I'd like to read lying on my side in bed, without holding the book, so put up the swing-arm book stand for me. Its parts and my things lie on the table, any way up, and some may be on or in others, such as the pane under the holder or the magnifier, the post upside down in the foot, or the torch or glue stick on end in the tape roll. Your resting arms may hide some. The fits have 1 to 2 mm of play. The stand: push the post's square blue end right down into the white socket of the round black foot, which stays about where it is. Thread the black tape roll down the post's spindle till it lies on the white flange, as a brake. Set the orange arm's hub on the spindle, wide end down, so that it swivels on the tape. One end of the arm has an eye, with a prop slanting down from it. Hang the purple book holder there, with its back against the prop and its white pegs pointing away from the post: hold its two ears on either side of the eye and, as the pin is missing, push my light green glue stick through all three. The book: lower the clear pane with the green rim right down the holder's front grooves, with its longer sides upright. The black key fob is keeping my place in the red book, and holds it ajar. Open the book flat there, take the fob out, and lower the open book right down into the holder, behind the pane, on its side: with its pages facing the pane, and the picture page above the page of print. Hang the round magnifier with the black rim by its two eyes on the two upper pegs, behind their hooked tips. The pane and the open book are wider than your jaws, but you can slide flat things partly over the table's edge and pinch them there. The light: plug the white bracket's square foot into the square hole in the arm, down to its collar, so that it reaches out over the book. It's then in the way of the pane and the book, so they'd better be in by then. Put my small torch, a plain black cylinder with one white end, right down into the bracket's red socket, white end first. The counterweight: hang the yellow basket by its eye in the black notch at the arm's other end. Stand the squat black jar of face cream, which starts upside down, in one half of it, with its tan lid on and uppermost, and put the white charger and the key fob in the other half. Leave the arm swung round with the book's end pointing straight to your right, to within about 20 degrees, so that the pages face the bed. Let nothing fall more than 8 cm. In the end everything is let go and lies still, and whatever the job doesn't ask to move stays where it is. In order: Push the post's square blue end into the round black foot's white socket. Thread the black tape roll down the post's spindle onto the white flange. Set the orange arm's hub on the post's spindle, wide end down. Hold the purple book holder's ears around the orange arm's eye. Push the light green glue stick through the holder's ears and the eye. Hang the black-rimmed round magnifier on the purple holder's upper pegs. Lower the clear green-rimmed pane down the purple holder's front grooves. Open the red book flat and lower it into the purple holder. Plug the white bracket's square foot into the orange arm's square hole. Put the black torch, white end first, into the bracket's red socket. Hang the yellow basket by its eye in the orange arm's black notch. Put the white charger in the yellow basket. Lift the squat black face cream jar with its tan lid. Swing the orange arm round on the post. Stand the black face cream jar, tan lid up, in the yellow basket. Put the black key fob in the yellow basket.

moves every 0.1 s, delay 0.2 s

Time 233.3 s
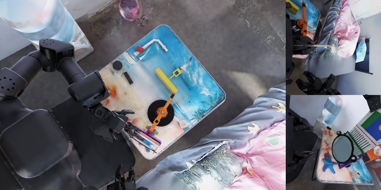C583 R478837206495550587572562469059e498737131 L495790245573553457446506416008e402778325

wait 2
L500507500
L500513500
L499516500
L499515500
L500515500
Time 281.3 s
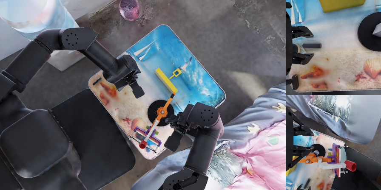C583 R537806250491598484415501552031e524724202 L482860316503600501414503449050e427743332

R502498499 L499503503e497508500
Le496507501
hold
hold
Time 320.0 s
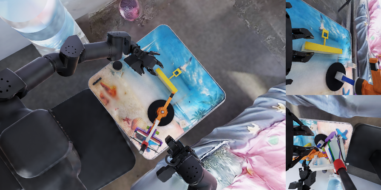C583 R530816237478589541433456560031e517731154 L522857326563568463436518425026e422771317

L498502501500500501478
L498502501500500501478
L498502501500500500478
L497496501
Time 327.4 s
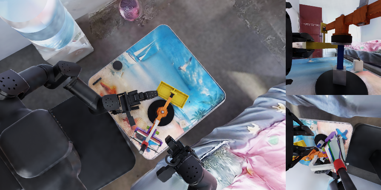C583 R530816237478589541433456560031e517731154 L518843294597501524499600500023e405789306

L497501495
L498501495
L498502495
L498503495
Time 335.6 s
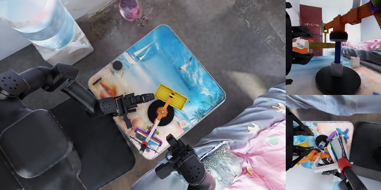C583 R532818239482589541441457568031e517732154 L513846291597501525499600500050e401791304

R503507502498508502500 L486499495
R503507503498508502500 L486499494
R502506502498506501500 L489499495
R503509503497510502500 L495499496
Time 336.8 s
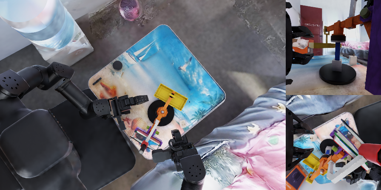C583 R538827243493593537481463591041e517736155 L507846289597501524499600500050e396792306

R501510503497510502505
R504511505497514502505
R501509504498510502500
R500509504497510503500
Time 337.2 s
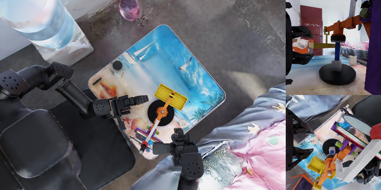C583 R540831245497594534502466594045e517739157 L507846289597501524499600500050e396792306

R504511505496514503500
R502509506498510502500e499511505
R501508505497510502506e499512505
R504511505496515503506
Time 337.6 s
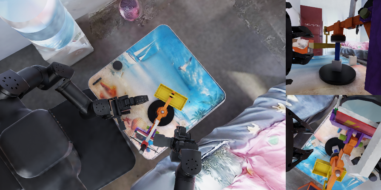C583 R542834246500596529519471594047e517741159 L507846289597501524499600500050e396792306

R501508506498511503500
R502508506498510502500
R506510505496515502500
R503508505497511502500
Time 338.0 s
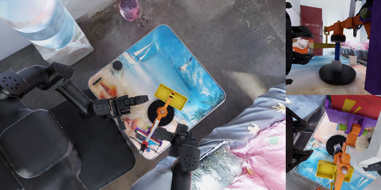C583 R544838248502597525537476590051e518745162 L507846289597501524499600500050e396792306

R502509505498510502500
R506511505497515503500
R503509505497511502500
R503508506497511502505
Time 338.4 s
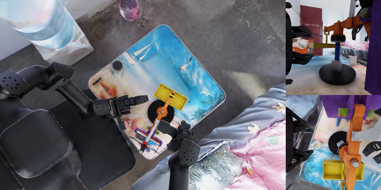C583 R546841249503598521552481583051e518747166 L507846289597501524499600500050e396792306

R505510506496514503505
R503508506497510502500
R503508505498510501500
R504509504497513502500
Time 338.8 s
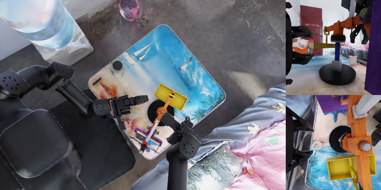C583 R547844251503599516565486575056e518751172 L507846289597501524499600500050e396792306

R503509505497512502500
R503508506498510502500
R503508504498510502500
R503507504497510502500
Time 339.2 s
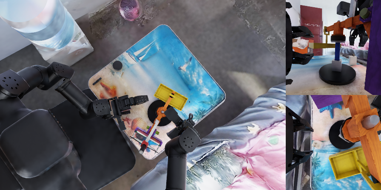C583 R549848253503599512577490563056e518754177 L507846289597501524499600500050e396792306

R503506504498508501500
R502505504498507501500
R502505503498507501500 Le496502497
R502505504499507501500 Le496502497
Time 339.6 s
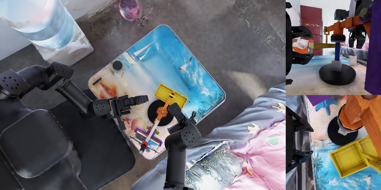C583 R551850254503600508584494553056e518756182 L507846289597501524499600500050e396792305

R502505503499506501500
R501505502498506501500 L500501502
R501504503498505501500 L500501502
R500503503499503501500
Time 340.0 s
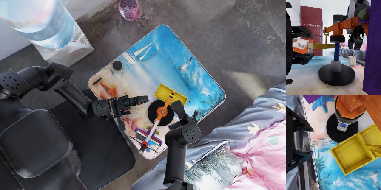C583 R552852255502600505589496545056e517758186 L507845289597501524499600500050e395793305

R501503502500504501500
R502503502499505501500
R501504502499505501500
R501504503499505501500
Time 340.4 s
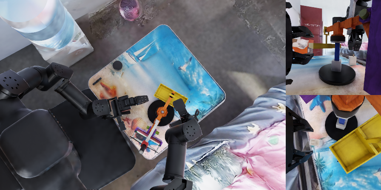C583 R552853255501600504591497540056e516759189 L507846289597501524499600500050e395793305

R502504502499506501500
R501504503498506501500
R501504503498506501500
R500502503499503501500
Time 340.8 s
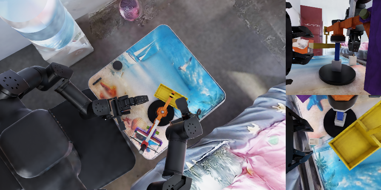C583 R553855256500600501594499533056e516760193 L507846289597501524499600500050e395793305

hold
Re498503498
Re498504498
hold
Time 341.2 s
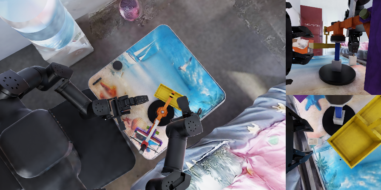C583 R553855256500600500595500531056e515761195 L507846289597501524499600500050e395793305

hold
hold
hold
hold
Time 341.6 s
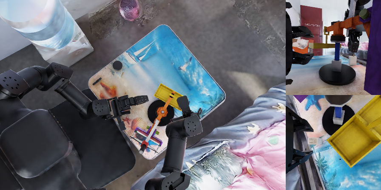C583 R553855257499600501595500531056e514762195 L507846289597501524499600500050e395793305

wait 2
R500510498500499500492
R499519497500498500492
R498522496500498500494
R499519497
R500517498
R500516499
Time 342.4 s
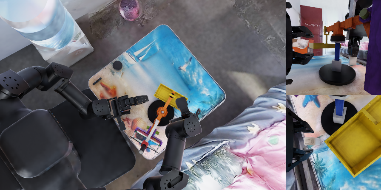C583 R553863256500600501594500533049e512765197 L507846289597501524499600500050e395793305

R499510499
R500504499
R501500500500500500460
R500500500500500500460
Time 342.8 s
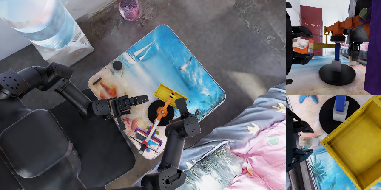C583 R553867256499600501595500533043e511766198 L507846289597501524499600500050e395793305

R500500500500500500463
R500500500500500500475
R500500501500500500475
R500500501500500500475
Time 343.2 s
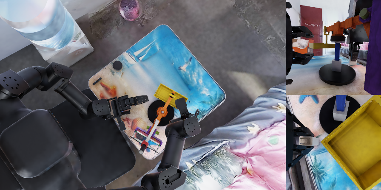C583 R553867256499600501595500533026e511766198 L507846289597501524499600500050e395793305

R500492500
R500484500
R502474500
R503470501
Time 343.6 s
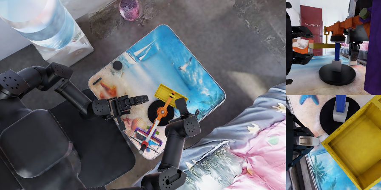C583 R552864255499600500595501532026e512765197 L507846289597501524499600500050e395793305

R503480501
R502492502
hold
hold
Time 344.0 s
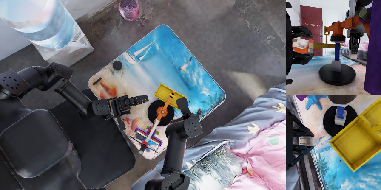C583 R553857255499600501595500533026e515761193 L507846289597501524499600500050e395793305

R501484504501492499490
R501469507502485499490
R502461513502482498490
R500461516502482498490
R496464521502482499490
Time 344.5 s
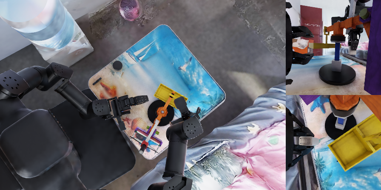C583 R552848257499600502588500548026e517757191 L507846289597501524499600500050e395793305

R495466523501482499490
R492473527501482498490
R490479530501482498490
R486490530501483499490
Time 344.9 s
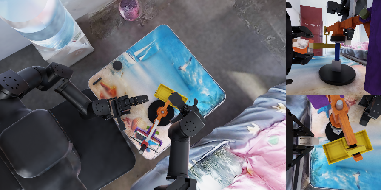C583 R549834268500600504571498571026e520751192 L507846289597501524499600500050e395793305

R487497529501484499490
R492501516500491499490
R494504513501493499490
R494507513501492499490
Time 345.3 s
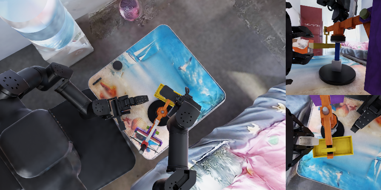C583 R544833277500600504557496582026e520750198 L507846289597501524499600500050e395793305

R494506512500494500490
R498509505
R501511501
R500511500
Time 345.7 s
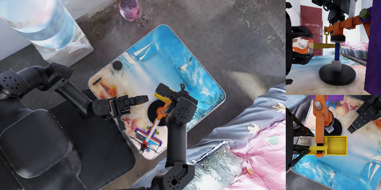C583 R543835281500600505551496586026e519751201 L507846289597501524499600500050e395793305

R500509500
R500508500
R500509500
R499507500
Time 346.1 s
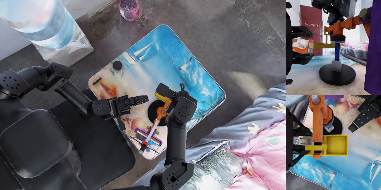C583 R543839281500600505551496586026e518752203 L507846289597501524499600500050e395793305

R500507500
R500507500
R500506499
R500503500
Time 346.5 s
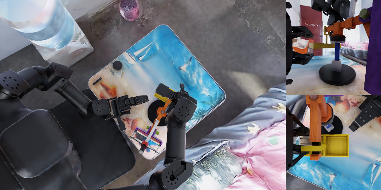C583 R543842281500600505551496586026e518753203 L507846289597501524499600500050e395793305

R500502499
R500502498
R500502498
R500502498
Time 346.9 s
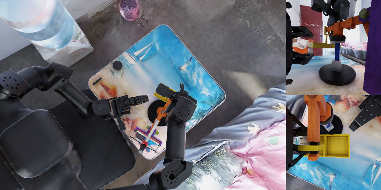C583 R543842281500600505551496586026e517753204 L507846289597501524499600500050e395793305

R500502498
R500502498
R500502499
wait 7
R500500499500499500521
R500500499500499500521
R500500499500500500518
R501498502501500500506
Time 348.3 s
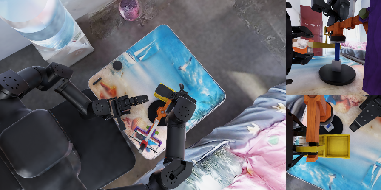C583 R542843280500600505550496586040e517754204 L507846289597501524499600500050e395793305

R501497502
R501497502
R501497502
R500497502
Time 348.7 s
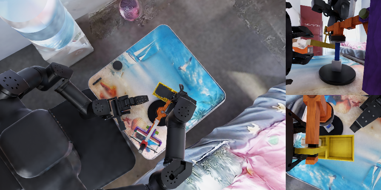C583 R543843280500600505550496586045e517754203 L507846289597501524499600500050e395793305

R500497502
R500497502
R501497503
R501497503
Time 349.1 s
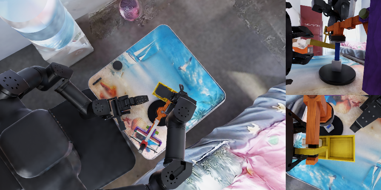C583 R542843280500600505550496586045e517754203 L507846289597501524499600500050e395793305

R501497502
R500497503
R500497503
R500497503
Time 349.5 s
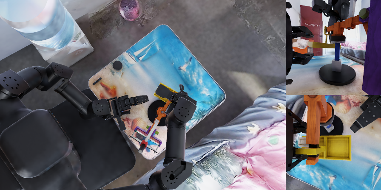C583 R543843280500600505550496586045e517754203 L507846289597501524499600500050e395793305

R500497503
R500497503
R500497502
R500498502
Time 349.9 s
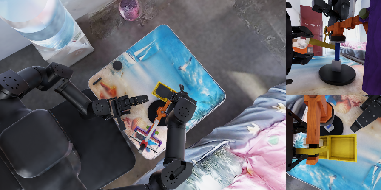C583 R543843280500600505550496586045e517754203 L507846289597501524499600500050e395793305

R501498501
R501499501
hold
hold
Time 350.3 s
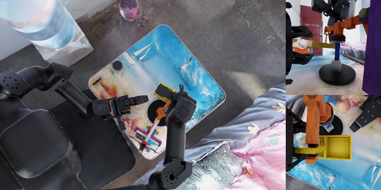C583 R542843281500600505550496586045e517754203 L507846289597501524499600500050e395793305

hold
hold
hold
hold
